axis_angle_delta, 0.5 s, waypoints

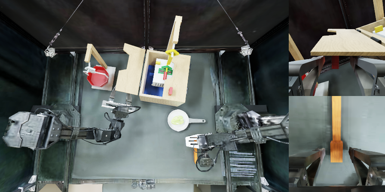R -97 -261 21, -14 -1 -99, 0 100 -1, 42. L 162 116 180, 99 -17 0, -16 -93 -33, 43. Camera -1 1 881, 17 2 -98, 0 -100 -2

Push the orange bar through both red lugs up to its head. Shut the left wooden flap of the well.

right position: 0.0 -0.2 -0.3; rotation: -0.10 -0.26 -0.96 0.8
left position: 0.6 0.2 -0.1; rotation: 0.45 -0.17 0.88 0.6; gripper: 4.4
